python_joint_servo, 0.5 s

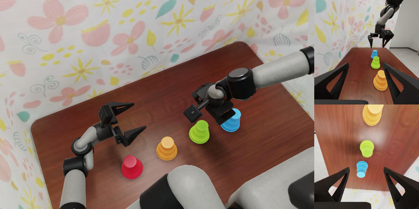R joints -72 48 -87 -127 6 59 -51, 327 -94 172, 1 -1 -100, 99 16 1, 89. L joints -15 60 -35 -91 56 -30 -77, 411 135 201, -2 -100 -1, -100 2 0, 89. Camera 24 261 969, 45 -23 -87, -46 -89 0
right.servo_j([-1.249, 0.838, -1.513, -2.219, 0.113, 1.033, -0.888])
right.gripper.move(0.089)
left.servo_j([-0.270, 1.050, -0.616, -1.592, 0.972, -0.518, -1.342])
left.gripper.move(0.089)

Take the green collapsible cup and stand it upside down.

right.servo_j([-1.257, 0.851, -1.507, -2.227, 0.118, 1.015, -0.900])
right.gripper.move(0.090)
left.gripper.move(0.090)
